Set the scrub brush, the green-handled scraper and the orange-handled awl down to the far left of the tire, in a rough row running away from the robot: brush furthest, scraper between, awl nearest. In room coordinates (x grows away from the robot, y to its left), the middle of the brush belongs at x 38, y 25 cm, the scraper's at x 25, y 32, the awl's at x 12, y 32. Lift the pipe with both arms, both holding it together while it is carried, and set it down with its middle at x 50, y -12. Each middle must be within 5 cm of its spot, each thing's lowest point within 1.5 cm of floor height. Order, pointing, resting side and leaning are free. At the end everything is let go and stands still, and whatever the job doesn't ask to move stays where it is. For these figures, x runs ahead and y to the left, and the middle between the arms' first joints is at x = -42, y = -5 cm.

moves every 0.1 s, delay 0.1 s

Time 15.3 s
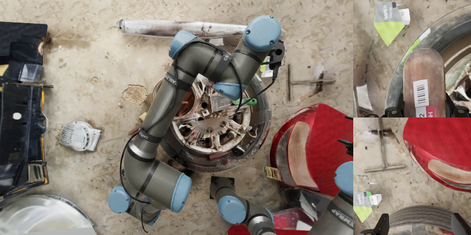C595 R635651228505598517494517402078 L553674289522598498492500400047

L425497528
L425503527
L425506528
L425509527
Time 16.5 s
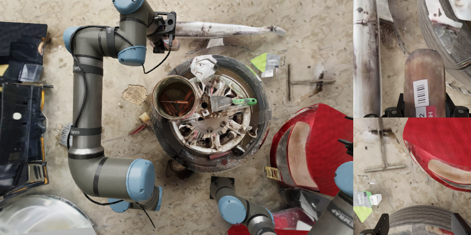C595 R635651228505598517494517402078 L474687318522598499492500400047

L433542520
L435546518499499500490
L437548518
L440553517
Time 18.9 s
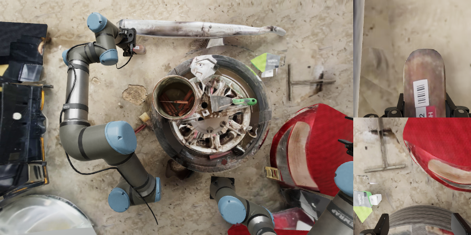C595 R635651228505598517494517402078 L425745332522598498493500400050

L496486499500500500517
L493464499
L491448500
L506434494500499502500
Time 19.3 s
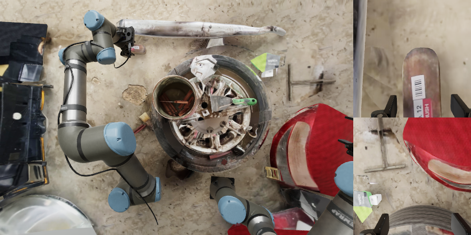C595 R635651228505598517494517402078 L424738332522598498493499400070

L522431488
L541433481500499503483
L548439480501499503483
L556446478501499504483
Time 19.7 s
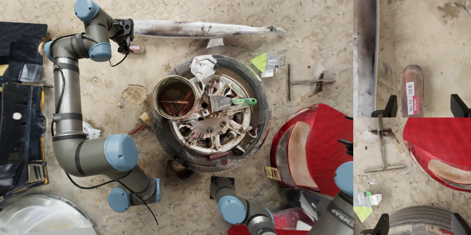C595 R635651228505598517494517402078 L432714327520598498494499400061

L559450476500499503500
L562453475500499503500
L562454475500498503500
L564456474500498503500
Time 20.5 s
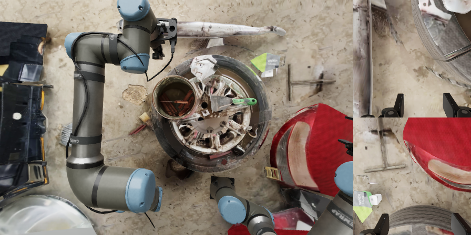C595 R635651228505598517494517402078 L476682309512599498498499400052

L567468466501499503500
L567473463500499503500
L567475462500499503500
L567480460500499503500
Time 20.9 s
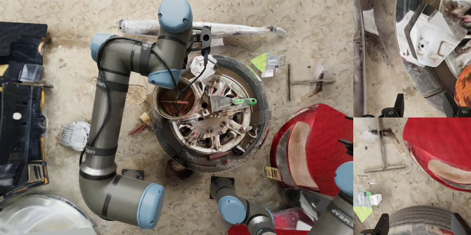C595 R635651228505598517494517402078 L500671296508600499499499400052

L567484459500499503500
L567493456500498503500
L565497454500499503500
L564503452500499503500
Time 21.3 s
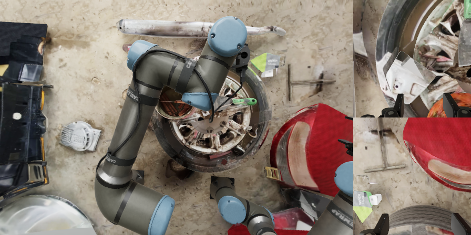C595 R635651228505598517494517402078 L524666281505600499501499400052

L564506452500499503500
L563515453500498503500
L560520454500499503500
L550531462
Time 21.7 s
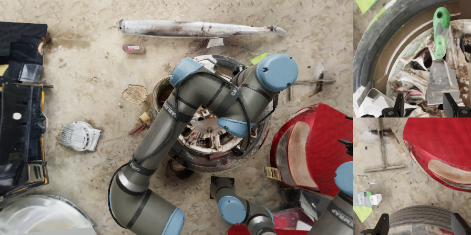C595 R635651228505598517494517402078 L547668264501600500502500400052

L540538469
L523538483
L512532491
L503518499
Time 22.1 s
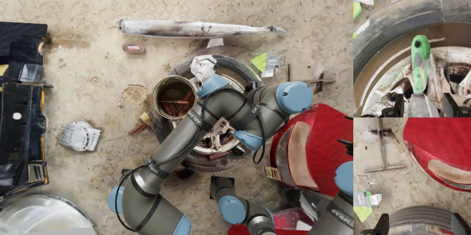C595 R635651228505598517494517402078 L560680254500600500502500400052

L501509499
L500503500
L500502500
L500502500
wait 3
L501508500
L502515501
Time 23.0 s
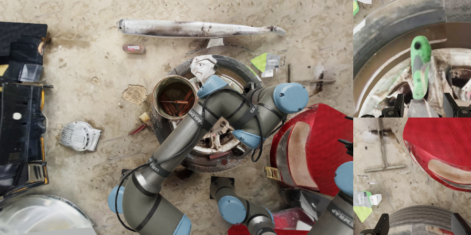C595 R635651228505598517494517402078 L560683253500600500502500400052

L503524501
L504526501
L503527500
L501524500
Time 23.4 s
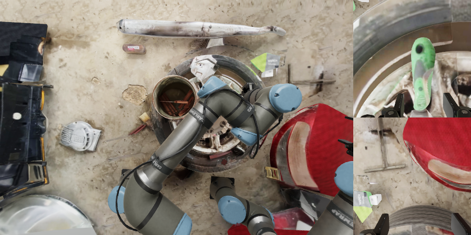C595 R635651228505598517494517402078 L561691254500600500502500400052

L500521500
L500519500
L500512500500499500493
L500506500500499500493
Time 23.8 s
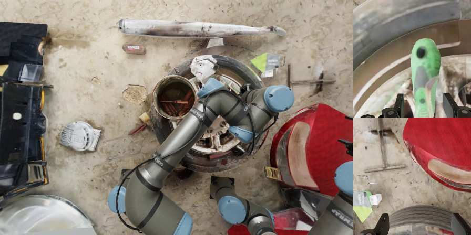C595 R635651228505598517494517402078 L561698254500600500502500400052

L500500500500499500460
L500500499500500500460
L500500499499500500460
L500500500500500500500
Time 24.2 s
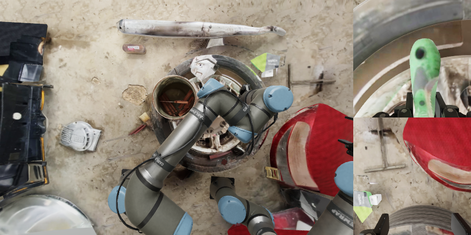C595 R635651228505598517494517402078 L561699254500600500503500400029

hold
L499499500
L499498499500500500514
L499497499
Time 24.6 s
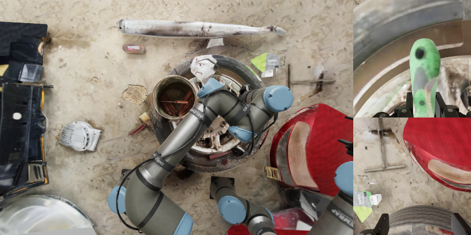C595 R635651228505598517494517402078 L561699254500600500503500400029

L500496499
L500496500500500500493
L500497500500500500486
L500498500500500500487
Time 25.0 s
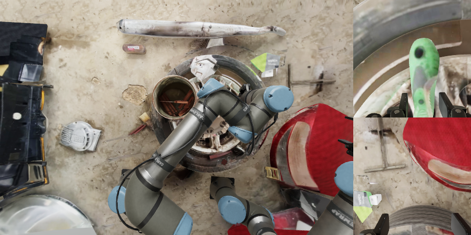C595 R635651228505598517494517402078 L561698254500600500503500400036

hold
hold
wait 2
L500499500500500500471
L500500500500500500471
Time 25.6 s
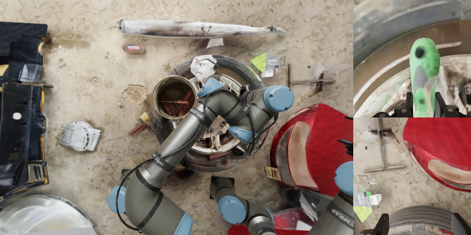C595 R635651228505598517494517402078 L561698254500600500503500400029

L500500500500500500471
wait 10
L500490500
L500480500
L500459501
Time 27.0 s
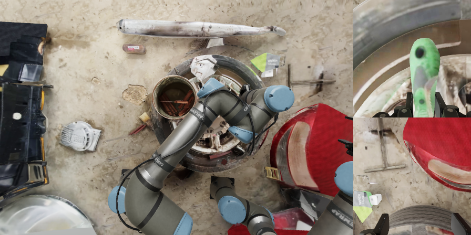C595 R635651228505598517494517402078 L561697254499600500503500400029

L499445501
L492431505
L484428508
L469431516
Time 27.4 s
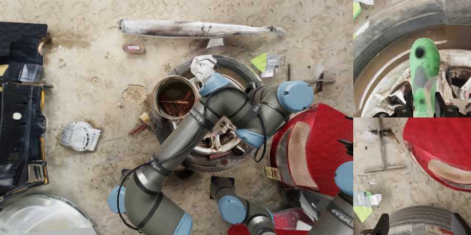C595 R635651228505598517494517402078 L560678255499600499503499400029

L460437520
L446452526
L441459529
L433473532
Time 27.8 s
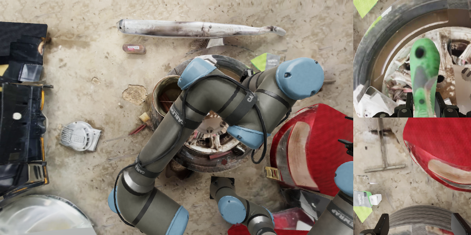C595 R635651228505598517494517402078 L545657262500600500503500400029

L432482533
L430491534
L430495534500501500490
L430501533
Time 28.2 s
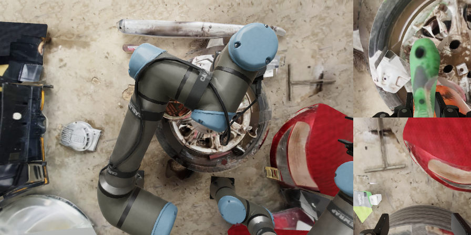C595 R635651228505598517494517402078 L521651274500600499503499400029

L429504532
L430510531
L429513529
L430518526
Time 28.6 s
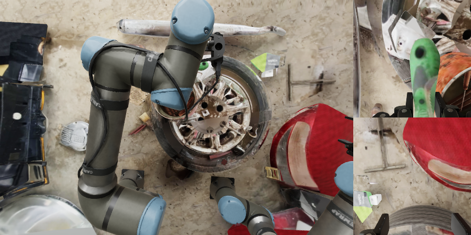C595 R635651228505598517494517402078 L496654286500600499502499400029

L430522524
L432528522
L433532520
L435538515
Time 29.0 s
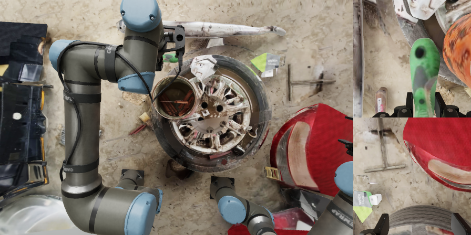C595 R635651228505598517494517402078 L471663295500600499502499400029

L437541512501501500490
L441547508
L443550507
L447554504
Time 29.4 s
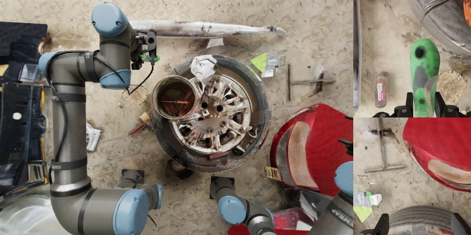C595 R635651228505598517494517402078 L449679299499600500501500400029

L448556502
L451558500
L451560501
L455563501
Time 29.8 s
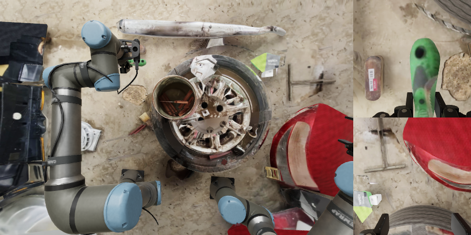C595 R635651228505598517494517402078 L430699300499600500501500400029

L456565501
L463568500
L468570500
L482563500
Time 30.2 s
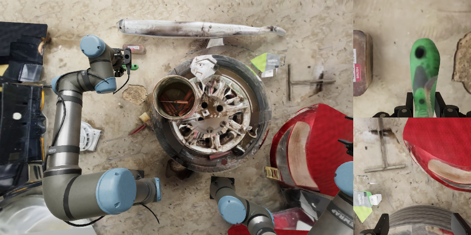C595 R635651228505598517494517402078 L416723301499600500501500400029

L491555500
L499538500
L499528500
L499518500
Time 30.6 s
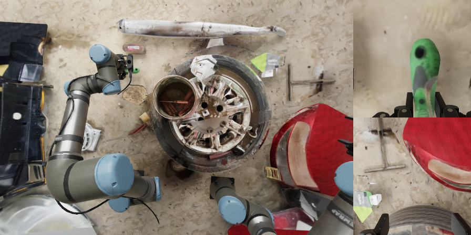C595 R635651228505598517494517402078 L412741301499600500501500400029

L499516500
L499510499
L499505500
L500501500
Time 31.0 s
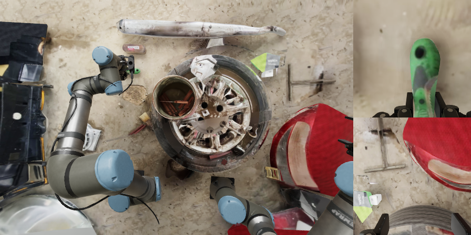C595 R635651228505598517494517402078 L412745301499600500501500400029

hold
hold
hold
L500499500500501500523
L500499500500501500523
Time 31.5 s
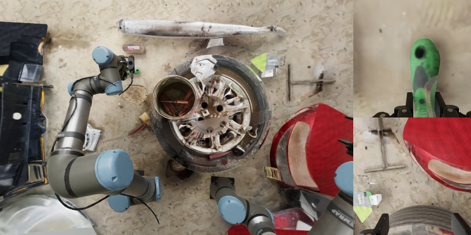C595 R635651228505598517494517402078 L412745301500600500501500400029

L500491500500501500523
L500483500500500500515
L501464500
L501451500
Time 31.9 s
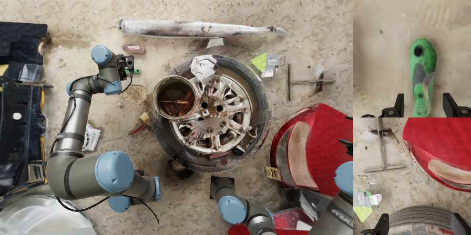C595 R635651228505598517494517402078 L412742301500600500500500400052

L509436496500500499500
L516431491499501499500
L526428486499501498476
L529429484499501499476
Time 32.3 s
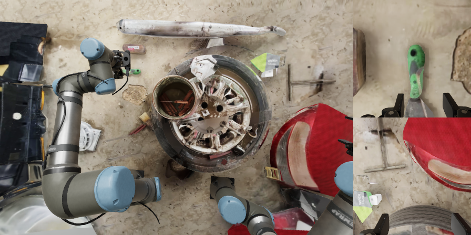C595 R635651228505598517494517402078 L416721298501600499500499400051

L533432482500501499477
L535434481500501499494
L537435480
L539436479499501499500
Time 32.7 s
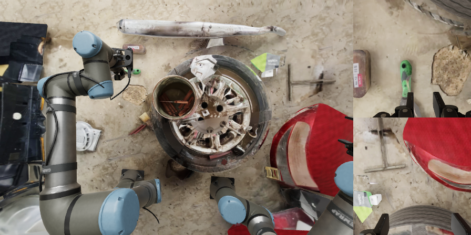C595 R635651228505598517494517402078 L428697292502600498499498400028

L540437477
L542439477499502499500
L544441475
L546443474499501498500
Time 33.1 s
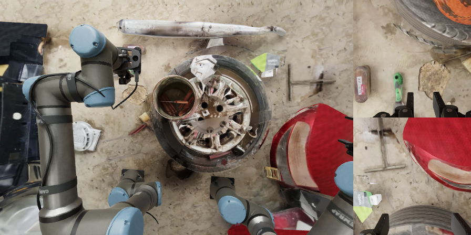C595 R635651228505598517494517402078 L442675284503600496498496400028

L550449470
L553454469499501498500
L557469465
L559481463500502499500
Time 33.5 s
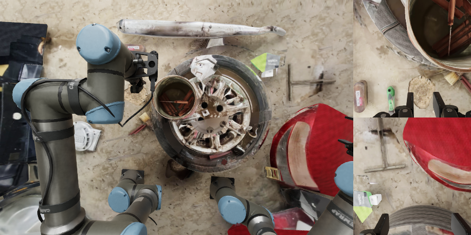C595 R635651228505598517494517402078 L460658273505600495497495400028

L560505461500501499500
L559520461499501499500
L548534467
L539537473
